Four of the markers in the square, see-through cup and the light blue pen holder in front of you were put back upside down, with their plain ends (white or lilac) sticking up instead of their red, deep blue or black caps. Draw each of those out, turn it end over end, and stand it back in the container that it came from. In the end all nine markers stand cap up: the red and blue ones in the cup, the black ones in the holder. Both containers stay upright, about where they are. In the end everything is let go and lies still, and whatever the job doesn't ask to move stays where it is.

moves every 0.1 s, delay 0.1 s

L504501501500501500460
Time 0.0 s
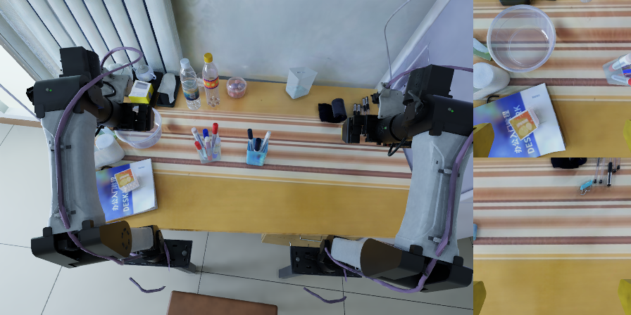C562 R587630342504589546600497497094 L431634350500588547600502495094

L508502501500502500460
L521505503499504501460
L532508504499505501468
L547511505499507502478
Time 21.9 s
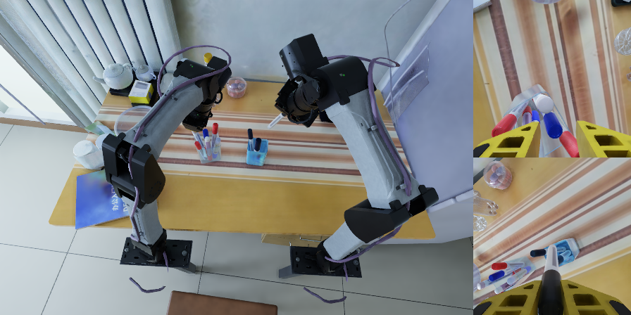C562 R539627357496588548583529453012 L468659366470592525524482595026

R507509494496500495500 L495496493499498505500
R507509494496500495500 L495495494499499505500
R507508494496500495500 L496496494499499505500
R507509494496500495500 L496496494499499504500
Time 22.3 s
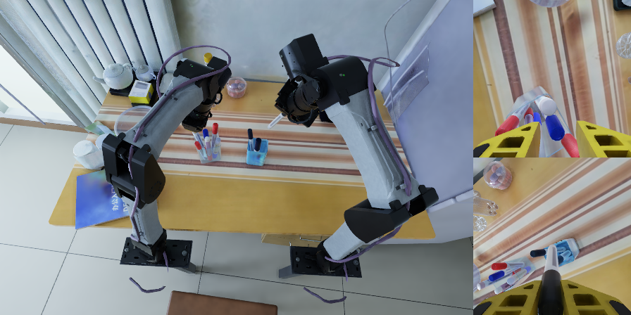C562 R539627357496588548583529453012 L468659366469592525524482596026

R507509494495500495500 L496496494499499504500
R507509494496500495500 L496496494499499504500
R507509494496500495500 L496496494499499504500
R507508494496500495500 L496496494499499504500
R507508494496500495500 L497496495499499504500
R507509494495500495500 L498497496499500503500
R507509494495500495500 L498498498
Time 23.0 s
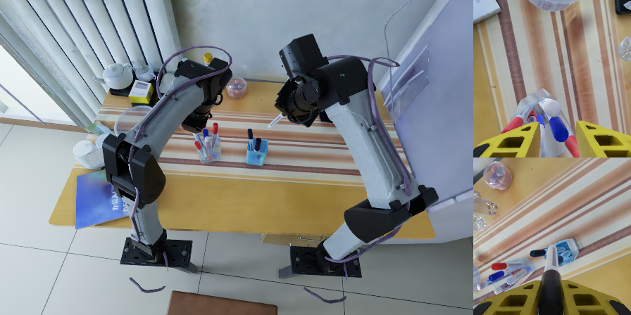C562 R539627357496588548583529453012 L467658365466591524524483596026

R507509494496500495500
R507508494496500495500
R507508494496500495500
R507508494496500495500
R507508494496500495500
R507508494496500495500
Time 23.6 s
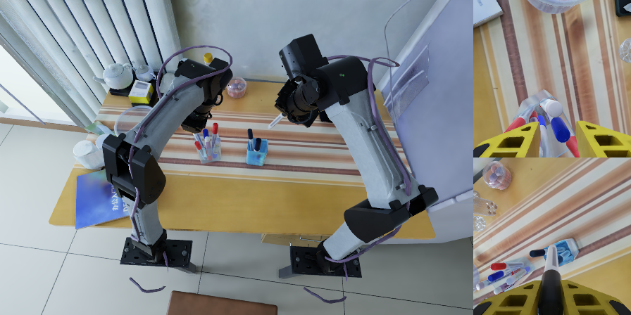C562 R539627357497588548584528453012 L467658364466591524524484596026

R506508495496500496500
R505507496496500497500
R503506497497500498500
R502505498
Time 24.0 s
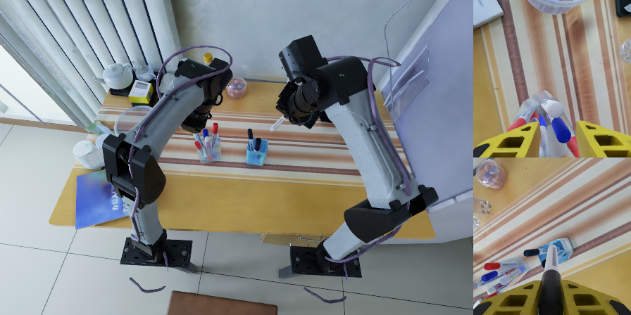C562 R540628356499589546584525453012 L467658364465591524524484596026

R502505499
R502505499
R501505500
R499507499497502500500
R497509498495503500500
R491512499493503500500
R485513501493503501500
